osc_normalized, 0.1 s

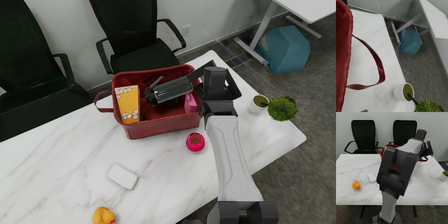R 251 -429 231, 21 -82 -53, -52 -55 65, 74. Camera 158 5 775, 33 -39 -86, -76 -65 0

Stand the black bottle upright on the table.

[0.065, 0.034, 0.002, -0.019, 0.079, 0.077, -1.00]
